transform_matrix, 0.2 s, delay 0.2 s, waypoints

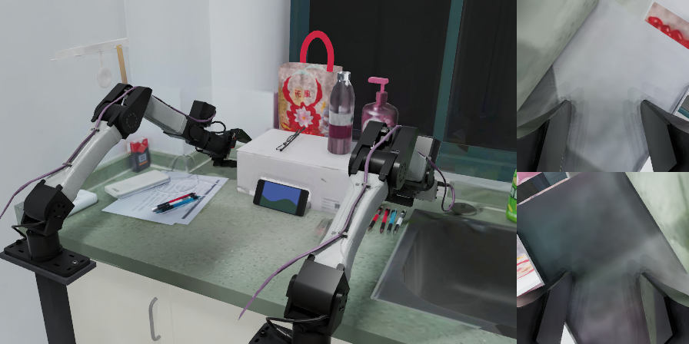R 640 -216 76, 69 59 -42, -51 -2 -86, 65. L 644 169 69, 70 -54 -47, 57 2 82, 66. Camera -618 -555 621, 81 45 -39, 48 -87 0
right matrix: 0.516 -0.507 0.691 0.640 -0.808 -0.019 0.589 -0.216 -0.285 -0.862 -0.419 0.076; gripper: 0.065
left matrix: 0.432 0.568 0.700 0.644 0.844 0.020 -0.536 0.169 -0.319 0.822 -0.471 0.069; gripper: 0.066

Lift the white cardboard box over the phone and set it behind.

right matrix: 0.489 -0.494 0.719 0.625 -0.836 -0.030 0.548 -0.257 -0.250 -0.869 -0.428 0.125; gripper: 0.066
left matrix: 0.508 0.554 0.659 0.618 0.793 -0.002 -0.610 0.181 -0.336 0.833 -0.440 0.117
